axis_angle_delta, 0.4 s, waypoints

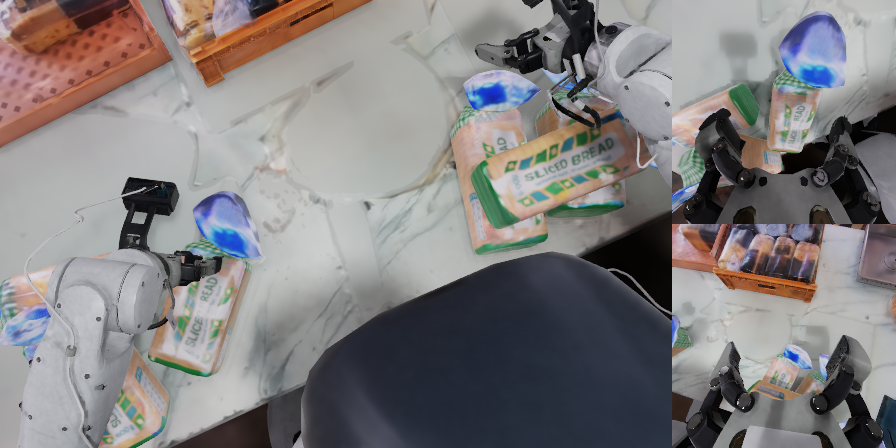R 455 -344 365, 78 21 -59, 27 -96 1, 120. L 380 209 196, 23 -16 -96, -51 -86 2, 120. Camera 193 28 1072, 15 -7 -99, -41 -91 0

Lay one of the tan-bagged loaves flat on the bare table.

left position: -7.0 1.8 -4.7; rotation: 0.54 0.66 -0.52 19.0
